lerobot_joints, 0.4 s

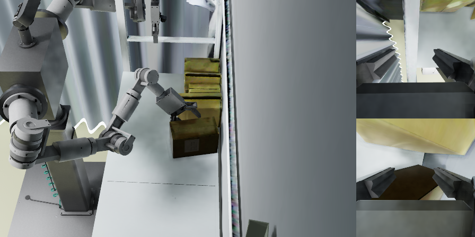R joints 158 -110 -113 -54 -10 93 -47, 574 17 96, 63 -4 -78, 78 12 62, 74. L joints 31 54 -75 -109 -81 138 -70, 398 465 223, -1 -3 -100, -1 -100 3, 74. Camera 521 -1312 1615, 0 66 -75, 100 1 0
{"right_j1.pos": 158.1, "right_j2.pos": -109.6, "right_j3.pos": -113.4, "right_j4.pos": -54.3, "right_j5.pos": -10.3, "right_j6.pos": 92.7, "right_j7.pos": -47.4, "right_grip.pos": 100, "left_j1.pos": 31.1, "left_j2.pos": 54.1, "left_j3.pos": -74.8, "left_j4.pos": -109.1, "left_j5.pos": -80.8, "left_j6.pos": 138.1, "left_j7.pos": -69.7, "left_grip.pos": 100}

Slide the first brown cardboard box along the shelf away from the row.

{"right_j1.pos": 156.5, "right_j2.pos": -107.2, "right_j3.pos": -113.1, "right_j4.pos": -53.0, "right_j5.pos": -14.4, "right_j6.pos": 95.8, "right_j7.pos": -38.3, "right_grip.pos": 100, "left_j1.pos": 31.1, "left_j2.pos": 54.1, "left_j3.pos": -74.8, "left_j4.pos": -109.1, "left_j5.pos": -80.8, "left_j6.pos": 138.1, "left_j7.pos": -69.7, "left_grip.pos": 100}
